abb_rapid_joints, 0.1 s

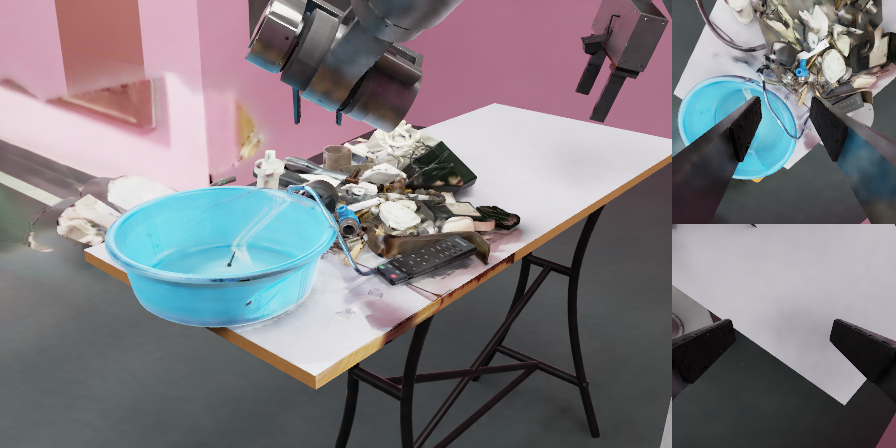R joints 134 -60 -92 -116 43 137 -19, 407 -426 146, 29 1 -96, 63 -75 18, 94. L joints -143 -108 138 -76 -31 115 -13, 553 74 198, 8 -7 -99, -76 -65 -2, 46. Camera -113 776 467, 61 -68 -40, -74 -67 0
T_ROB_R: MoveAbsJ [134.3,-60.3,-92.0,-115.9,43.5,137.1,-18.8], vmax, fine, tool0;
T_ROB_R: g_MoveTo 93.8;
T_ROB_L: MoveAbsJ [-143.1,-107.8,138.2,-76.4,-31.3,115.4,-12.6], vmax, fine, tool0;
T_ROB_L: g_MoveTo 45.9;

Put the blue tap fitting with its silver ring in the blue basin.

T_ROB_R: g_MoveTo 93.7;
T_ROB_L: MoveAbsJ [-140.7,-108.4,143.7,-69.8,-31.6,106.6,-12.1], vmax, fine, tool0;
T_ROB_L: g_MoveTo 46.3;
